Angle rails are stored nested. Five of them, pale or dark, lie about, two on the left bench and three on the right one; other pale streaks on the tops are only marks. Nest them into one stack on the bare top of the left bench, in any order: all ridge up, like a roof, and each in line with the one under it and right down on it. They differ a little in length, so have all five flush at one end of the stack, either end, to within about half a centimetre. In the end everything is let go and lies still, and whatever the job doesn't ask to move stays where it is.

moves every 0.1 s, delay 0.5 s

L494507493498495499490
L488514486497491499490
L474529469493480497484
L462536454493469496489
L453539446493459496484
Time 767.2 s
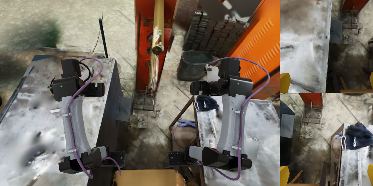C561 R576656344498588547600501503093 L440654342498588548600502500093

L452541446494454497489
L449542450495451497484
L446543453496449498489
L442544457498450500484
L440546460500452502489
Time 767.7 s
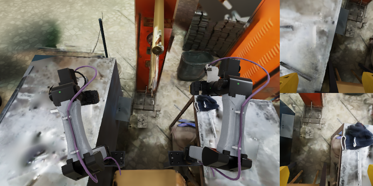C561 R576656344498588547600501503093 L430669328493594534596498526068

L459551465498464500488
L477555470495474497494
L492542482496486496500
L497527490497493498500
L495509497499496501500
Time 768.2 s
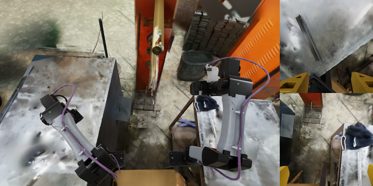C561 R576656344498588547600501503093 L410690307484598514559498581042

L496503498500497502500
L498501498
L499501497
L500501496
L500501496
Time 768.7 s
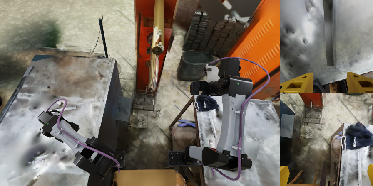C561 R576656344498588547600501503093 L406706299487599506541500591036

L500500496
L500500497
hold
hold
hold
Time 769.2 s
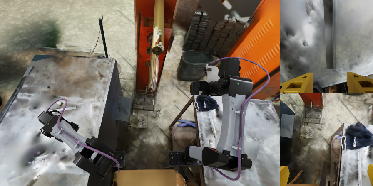C561 R576656344498588547600501503093 L406706299486599506540500591036

hold
L489499505
L478499510
L471498513
L466495517
L474492514502502503500
L483493510502503503500
L490494507501503502500
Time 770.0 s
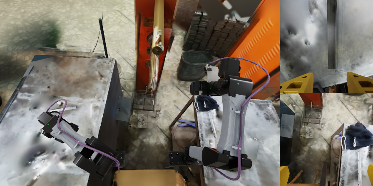C561 R576656344498588547600501503093 L405707298488599504538501592036

L492495506501503502500
L492495506501503502500
L492495506501503502500
L493496505501503501500
L495497504
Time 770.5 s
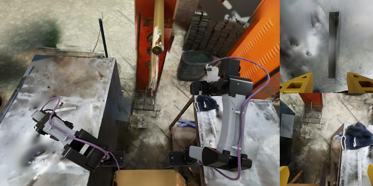C561 R576656344498588547600501503093 L398707301487599504537501593036

L498499502
hold
hold
hold
L494517510501499499492
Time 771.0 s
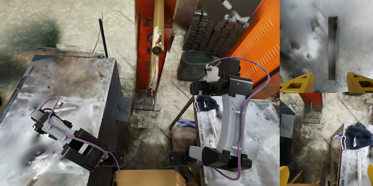C561 R576656344498588547600501503093 L396706302486599504539501592036

L487533520502499498492
L489549520499500494500
L496557516497500490500
L503551510497499489500
L506543506497498490500
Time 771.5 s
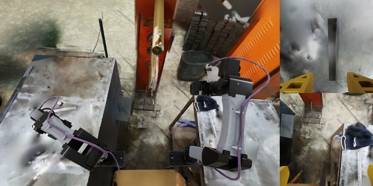C561 R576656344498588547600501503093 L396707302486599504539502592033

L508530503498498492500
L510522501499498493500
L511514501499498495500
L511509500500498496500
L511507500500498496500
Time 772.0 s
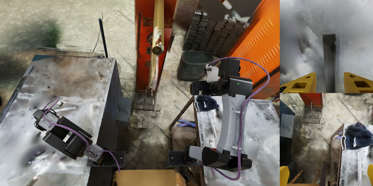C561 R576656344498588547600501503093 L390725307496600499541502591029

L512507499500498495500
L513507499499498495500
L513507499499498495500
L512506498499498496500
L511505498499499496500
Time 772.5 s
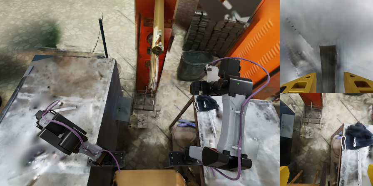C561 R576656344498588547600501503093 L389728308497600499540502591029

L507503498
L504501499
L503500499
L503500499
L503500498
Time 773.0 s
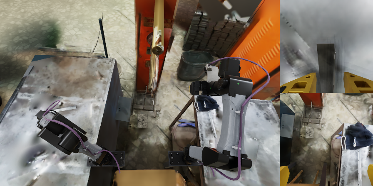C561 R576656344498588547600501503093 L391730307500600499539501592029

L502500498
L502500498
L502500498
hold
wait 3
L500500500500500500472
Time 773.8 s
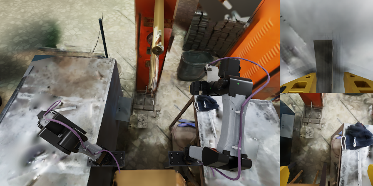C561 R576656344498588547600501503093 L392730308501600498539501592029

L500500500500500501472
L500500500500500501490
hold
hold
hold
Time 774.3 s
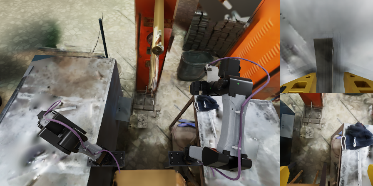C561 R576656344498588547600501503093 L392730307502600498539501592010

L499492500
L499485500
L501470500
L503455500
L505446502
L506445503502499503500
L510457502
L511468500
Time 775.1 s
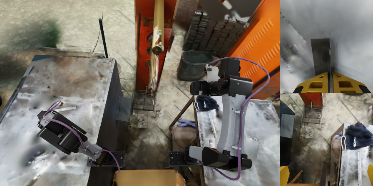C561 R576656344498588547600501503093 L394730307504600497539501592002

L506478501
L500481502502499503500
L496483504502499504500
L494483505503499504500
L494484504503500504500
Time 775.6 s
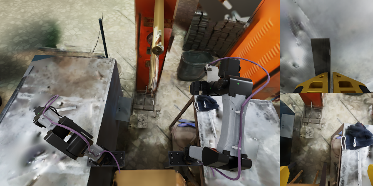C561 R576656344498588547600501503093 L398716307504600497540501592002

L493484504503499505500
L493486504503500504500
L495491503502500503500
L498497501
hold
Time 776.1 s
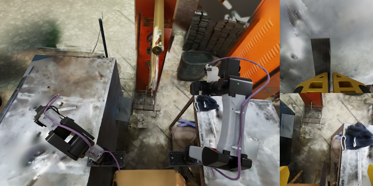C561 R576656344498588547600501503093 L399715307505600496539502592002

hold
R492507496502495496493 L510500505499496499500
R485514493503489492493 L519499511499493499500
R466530483509474483488 L542498524498486497500
R452535478516462475492 L560498532496480496500
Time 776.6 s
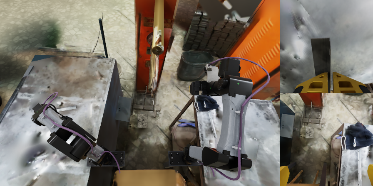C561 R576656344498588547600501503093 L398712308501600498539501592002

R445536479526453469488 L575499535493470495500
R446529490535449467492 L581502532490461494500
R445522500543451469488 L580501529488454496500
R441515506548452472492 L577499530487449498500
R430498509555457481488 L573500535487454501500
R422483511559462490492 L571502536486459503500
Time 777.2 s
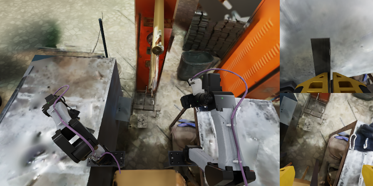C561 R560674333495587549590483539075 L413709321502600498531502595002

R419480508553470498488 L556505529489471502500
R421482505546477502492 L540506521491480502500
R429486506538486502488 L520507506492486501500
R436488509532492501492 L507508499492491501500
R440484514529498501491 L501509494493494501500
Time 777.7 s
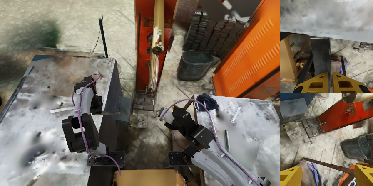C561 R532691325470559575533433567056 L445706338504599490490511599002

R442480516528501502495 L501509494493497501500
R437482517526503501500 L501509495494498500500
R429482518525504501500 L501509495494499500500
R423484517522504503500 L501508496495500500500
R424490514518504504500 L501505497497500500500
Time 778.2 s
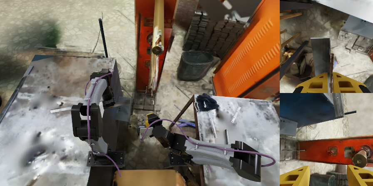C561 R504703324453539579500410545039 L454706345505599488474513596002

R445488510513504506500 L501502498
R464486506509503506500
R485484503506503506500
R493486502504503505500
R495489500503502504500
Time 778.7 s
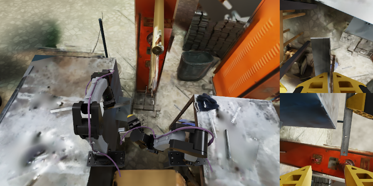C561 R477711328456526586487403523037 L454708344505599484472517595002

R495490500503501504500
R495491499502501504500
R495491499502501504500
R495493499502501503500
R497495500
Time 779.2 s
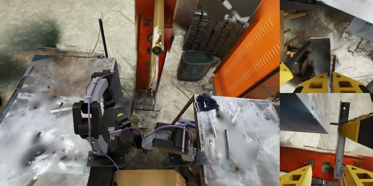C561 R469710330457520588490402517037 L455708344505599483472517595002

R499498501
hold
hold
hold
hold
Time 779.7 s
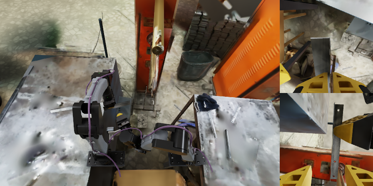C561 R468708330457517589493401515037 L455708344505599483472517595002

R501504515498505499489
R503508531497511498489
R502508541497514499494
R505510546497516499500
R505511534497512499500
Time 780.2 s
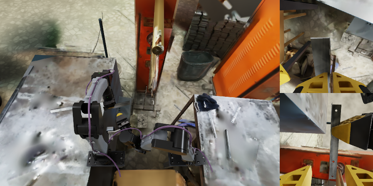C561 R468708330458516589493401515037 L455708344505599483472517595002

R503510523497508499500
R504509511497504499500
R504509506497503499500
R504509503497502499500
R504509502497501499500
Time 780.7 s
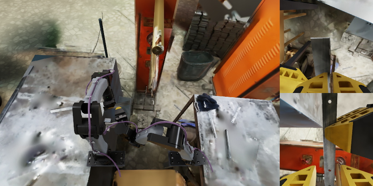C561 R466707343470515594498401515026 L455708344505599483472517595002

R504508502497501499500
R504508502497501498500
R504507502497501499500
R503505502
R502502501
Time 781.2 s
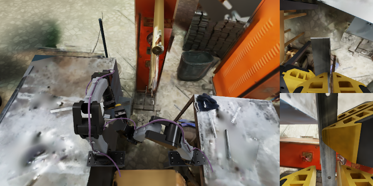C561 R465707345473515595498401515026 L455708344505598483472517594002

hold
hold
hold
R499498500
hold
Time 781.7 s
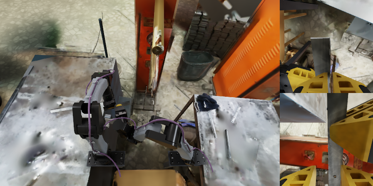C561 R467709346474518595497402518026 L455708344505598483472517594002

R499498500
hold
hold
R499498500
R499498500
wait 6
R500498500501500500475
R500498500501500500475
R500498500501500500492
hold
hold
hold
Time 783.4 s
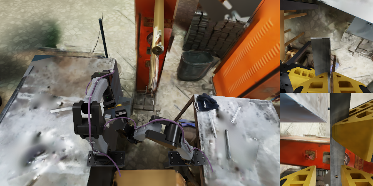C561 R467710346474519595497402519009 L455708344505598483472517594002

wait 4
L500498500500500500535
L500497500500500500535
L499488502500500500523
L498478503
R502501497496497508500 L483465507500509490500
R504502495492494515500 L468457508500517480500
R509501490481489533500 L460469500506532469500
